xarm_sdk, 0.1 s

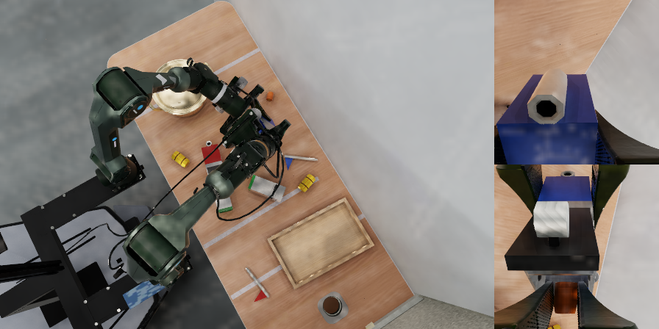R 395 -7 142, 44 21 -87, 85 21 48, 18. L 405 63 87, 46 -73 -50, 86 22 47, 48. Camera 213 -201 1102, 10 18 -98, 87 -49 0
right.set_servo_cartesian([394.7, -6.7, 141.6, 151.4, -4.9, 106.2])
right.set_gripper_position(152)
left.set_servo_cartesian([405.4, 63.2, 86.8, 136.8, 46.5, 70.0])
left.set_gripper_position(405)

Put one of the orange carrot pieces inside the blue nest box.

right.set_servo_cartesian([394.5, -3.0, 137.3, 151.2, -5.5, 106.3])
right.set_gripper_position(280)
left.set_servo_cartesian([405.7, 63.3, 87.0, 136.7, 46.5, 69.8])
left.set_gripper_position(30)
